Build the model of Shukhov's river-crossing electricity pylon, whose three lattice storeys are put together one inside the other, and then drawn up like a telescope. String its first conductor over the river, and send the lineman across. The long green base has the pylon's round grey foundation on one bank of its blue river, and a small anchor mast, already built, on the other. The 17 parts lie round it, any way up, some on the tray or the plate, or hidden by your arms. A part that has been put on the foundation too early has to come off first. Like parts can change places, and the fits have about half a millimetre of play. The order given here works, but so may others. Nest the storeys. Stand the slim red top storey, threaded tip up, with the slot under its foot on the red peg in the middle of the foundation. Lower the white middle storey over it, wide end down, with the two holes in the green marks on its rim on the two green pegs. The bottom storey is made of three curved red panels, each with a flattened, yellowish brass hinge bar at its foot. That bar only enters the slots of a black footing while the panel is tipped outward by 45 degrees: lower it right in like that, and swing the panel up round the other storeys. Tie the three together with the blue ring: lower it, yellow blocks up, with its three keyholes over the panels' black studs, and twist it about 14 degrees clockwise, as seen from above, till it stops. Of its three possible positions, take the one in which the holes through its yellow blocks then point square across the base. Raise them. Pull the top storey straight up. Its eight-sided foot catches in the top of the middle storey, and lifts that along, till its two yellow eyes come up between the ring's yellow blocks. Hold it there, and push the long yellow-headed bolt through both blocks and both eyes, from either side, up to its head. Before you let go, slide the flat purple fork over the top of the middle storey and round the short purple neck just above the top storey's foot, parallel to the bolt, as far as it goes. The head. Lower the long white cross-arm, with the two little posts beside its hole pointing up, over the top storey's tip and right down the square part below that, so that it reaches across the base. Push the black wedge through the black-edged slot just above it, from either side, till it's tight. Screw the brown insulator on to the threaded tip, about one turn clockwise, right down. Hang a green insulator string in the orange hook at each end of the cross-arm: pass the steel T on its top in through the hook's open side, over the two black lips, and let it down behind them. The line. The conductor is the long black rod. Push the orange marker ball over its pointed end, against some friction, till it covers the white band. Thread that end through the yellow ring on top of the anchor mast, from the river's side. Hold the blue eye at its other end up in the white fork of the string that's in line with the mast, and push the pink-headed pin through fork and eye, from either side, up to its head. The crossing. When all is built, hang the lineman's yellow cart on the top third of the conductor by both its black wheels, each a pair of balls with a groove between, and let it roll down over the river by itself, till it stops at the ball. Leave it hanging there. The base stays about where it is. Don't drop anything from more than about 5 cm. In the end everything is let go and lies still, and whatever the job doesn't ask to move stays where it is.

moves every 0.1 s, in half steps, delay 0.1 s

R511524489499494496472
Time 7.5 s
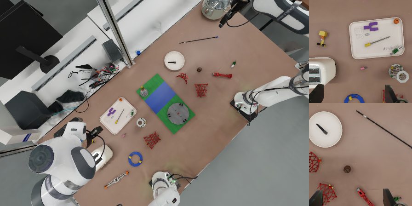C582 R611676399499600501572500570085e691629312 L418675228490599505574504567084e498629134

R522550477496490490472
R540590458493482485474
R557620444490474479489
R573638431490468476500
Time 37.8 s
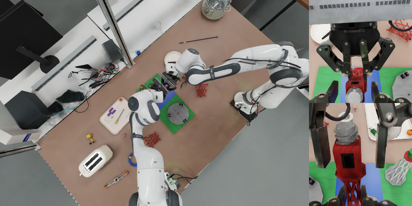C582 R518735308457580458430500572022e658645318 L514718304543580541568502427048e501639162

L499498501500500500460
L499500501500500500460
L499500501500500500460
L499500501500500500467
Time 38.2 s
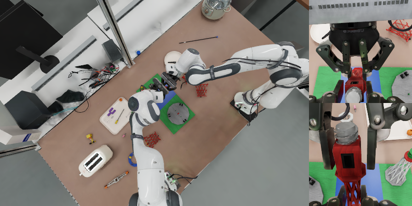C582 R518735308457580458430500572022e658645318 L514718304543580542568502427025e501639161

L499500501500500500475
L499500501500500500475
L499500501500500500475
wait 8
R500500500500500500520
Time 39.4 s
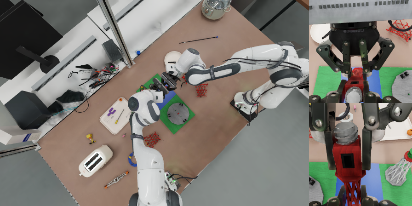C582 R518735308457580458430500572022e658645318 L514718304543580542568502427025e501639161

R500500500500500500520
R500500500500500500520
R500500500500500500512
R507486507
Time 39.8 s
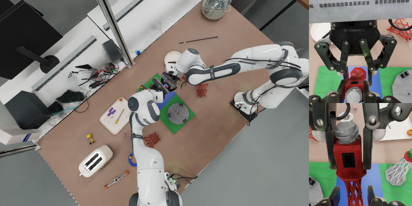C582 R518735308457580458430500572042e658645318 L514718304543580542568502427025e501639161

R517472514
R524458521
R531446525
R539436529
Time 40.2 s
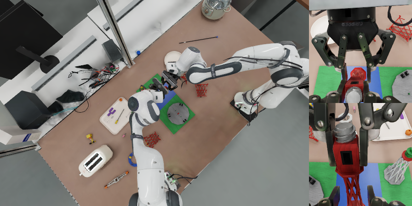C582 R519732310457580458431501572042e660643318 L514718304543580541568502427025e501639161

R546430530
R546434528
R546442525
R536464515
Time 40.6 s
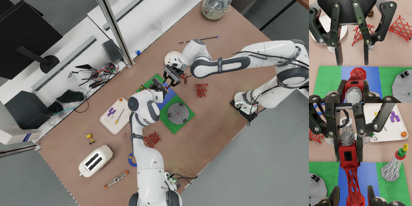C582 R523721315457580458431501572042e664640317 L514718304543580541568502427025e501639161

R527484507
R520498500
R516504498
R514504500
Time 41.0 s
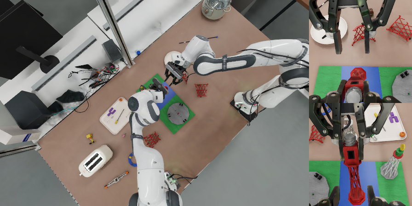C582 R525719316457580458431501572042e667638316 L514718304543580541568502427025e501639161

R511500500
R509496503
R506496503
R503496503
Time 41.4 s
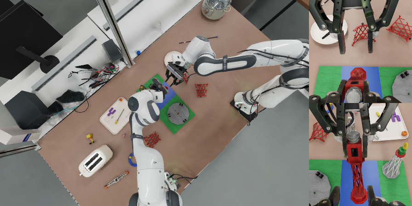C582 R526719315458580458430501572042e668638316 L514718304543580541568502427025e501639161

hold
hold
R497504503
R497504503
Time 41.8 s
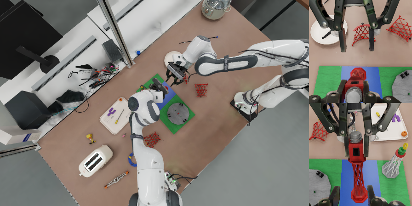C582 R527719316458580458430500572042e668637315 L514718304543580541568502427024e501639161

R496502501
R496502501
R496500499
R496500499
R496500499
R496500499
R496500499
R496500499
R496500499
R496500499
R494500500
R496500501
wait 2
R520498514501506496500 L515506487500516503490
R543496525501510493500 L529512473500530508490
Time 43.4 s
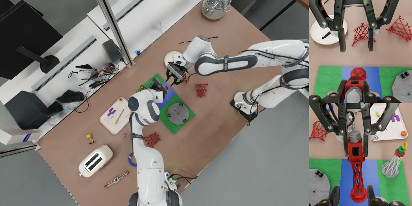C582 R527719316457580458430500572042e669637315 L514718304543580541567502426024e501639161

R583492544503520486500 L553524451502556516490
R620488558504528479500 L566530435502572521490
R655482567505536472500 L575536425503586525490
R676478571505538469500 L579538421502592527490
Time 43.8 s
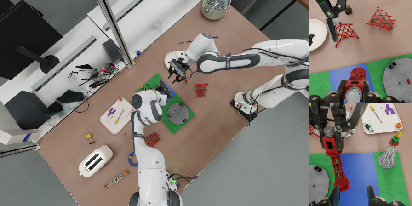C582 R535719324458583463438503578042e674634312 L524722295547584526540506409024e501639162

R688480574507540467500 L581538420503594528490
R691484574507540467500 L582540418503596528490
R691490574508540466500 L584540420503598528490
R689494575509540464500 L585540418503598528490
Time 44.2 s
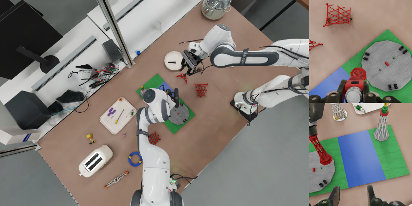C582 R554715334462587470451509587042e686629305 L535727284544590507498509400024e503640162

R686496575509540464500 L584540420500598528490
R685494576509540464500 L584540420500598528490
R682494576509540464500 L575544425500590525490
R682492576509542464500 L568546432502584524490
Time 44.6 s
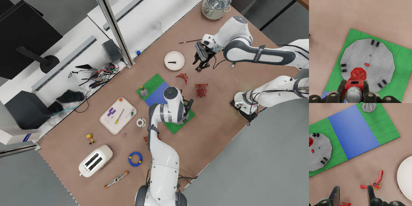C582 R580713348471593478471513595042e697627296 L551734270527595487445504417024e508641164

R679492577509542464500 L543554453502560516490
R676492574511542466500 L521562470502538510490
R664492567509538467500 L500550483500520506490
R652494559509534470500 L490536490501512504490
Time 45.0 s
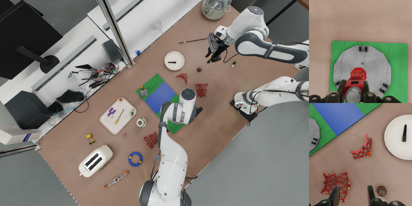C582 R602711360480597485491513599042e703626291 L558740265517597482427500432024e511642166

R627496545508528474500 L490520496503508503490
R607498537508524477500 L490510496504506501490
R578500520507518482500 L491506497504506501490
R555502509505514486500 L493506496504506501490
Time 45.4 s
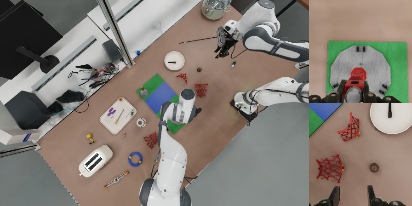C582 R614710366486598488501512599042e706626288 L557742265517597481426500433024e511643168

R542502502504510487500 L491506494
R538502501505508489500 L493504493
R538502501505508489500 L493502493
R537502502505508489500 L496496493
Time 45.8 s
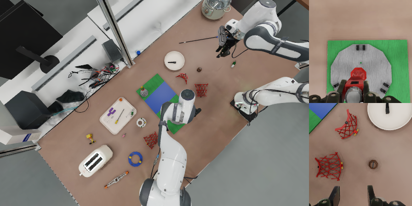C582 R616710367487598488503512599042e707627287 L557744265517597482425500434024e511643167

R531500500506506491500 L496494493
R521500498504504493500 L497492494
R511500497 L499494496
hold
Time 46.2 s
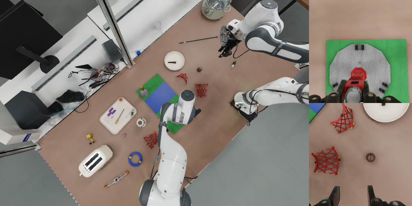C582 R620710367491599491507510599042e707627286 L556743264516597482424500435024e511642167

hold
R496502501
R496502504
R496500504
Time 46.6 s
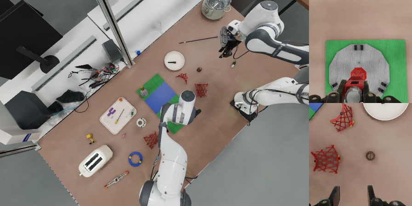C582 R620710366492599491507510599042e707627285 L556743264516597482424500434024e511642166

R496500504 L501502504
R494500503 L503502503
R494500503 L503502503
R494500503 L503502503
R494500503
R494500503
R494500503
R494500503
R494500503
R494500503
R494500503
R496498501
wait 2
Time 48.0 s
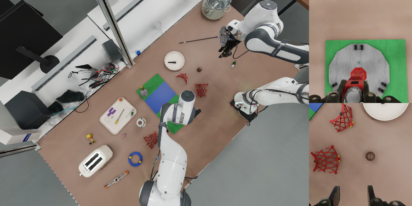C582 R619710367491599491507510599042e707627285 L556743264516597482424500434024e511642166

hold
L503498503
L503496503
L500516503
L500532503
L499538501
L496542499
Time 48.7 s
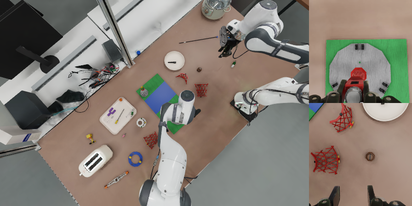C582 R619710367491599491507510599042e707627286 L556746265517597482425501434024e511643167

L494540497
L491534494
L490528493
L490526493
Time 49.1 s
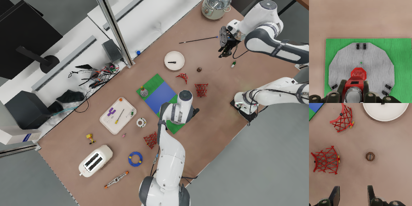C582 R619710367491599491507510599042e707627286 L557751265518597482425501433024e510644170

L490518493504504504490
L491518492504504504490
L490520490503504506490
L489520489501504504490
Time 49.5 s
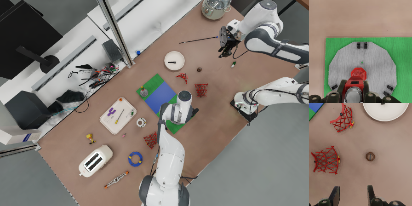C582 R619710367491599491507510599042e707627286 L557753266518597482425502433024e510645170

L489516489501504504490
L489512492501504504490
L489508492501504504490
L490506493501504504490
